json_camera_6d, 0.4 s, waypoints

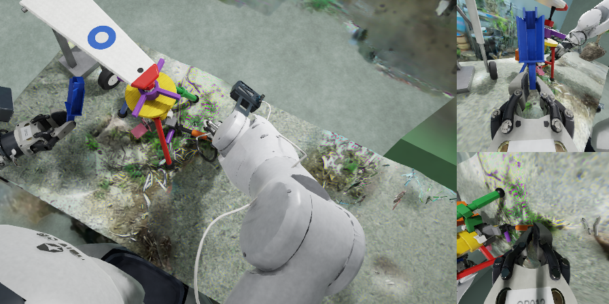R -29 -42 992, -24 -12 96, 79 56 26, 0. L -342 -67 912, 91 -40 10, 38 73 -56, 12. Camera 956, 0 -34 -94
{"right": {"position": [-0.029, -0.042, 0.992], "rotation": [0.570, -0.820, 0.041, 0.787, 0.560, 0.259], "gripper": 0.000}, "left": {"position": [-0.342, -0.067, 0.912], "rotation": [-0.153, -0.549, -0.821, 0.380, 0.735, -0.562], "gripper": 0.012}}

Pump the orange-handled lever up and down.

{"right": {"position": [-0.027, -0.040, 0.997], "rotation": [0.569, -0.821, 0.038, 0.789, 0.559, 0.257], "gripper": 0.000}, "left": {"position": [-0.342, -0.067, 0.913], "rotation": [-0.153, -0.549, -0.821, 0.381, 0.734, -0.562], "gripper": 0.000}}
